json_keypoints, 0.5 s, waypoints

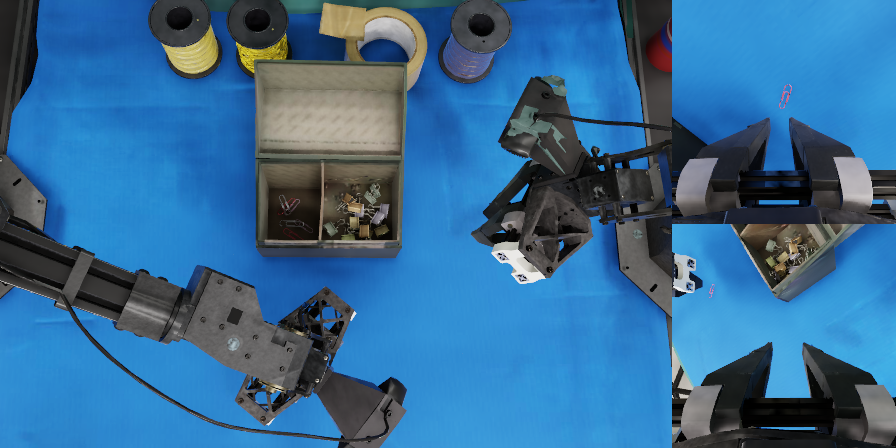R -14 -162 168, 1 53 -85, 81 -50 -30, 23. L -149 35 54, 2 -4 -100, -79 62 -4, 16. Camera -159 11 781, 23 -2 -97, 1 -100 2
{"right": {"points": [-15.1, -224.8, 270.0, -31.9, -150.9, 174.4, 3.5, -172.5, 161.4]}, "left": {"points": [-151.3, 40.0, 173.6, -163.1, 45.7, 53.0, -134.7, 23.5, 54.6]}}

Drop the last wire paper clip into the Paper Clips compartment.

{"right": {"points": [-22.7, -237.9, 266.3, -41.3, -168.2, 167.8, -3.6, -188.8, 156.2]}, "left": {"points": [-159.5, 29.8, 165.9, -169.7, 45.3, 45.9, -146.6, 16.5, 45.9]}}
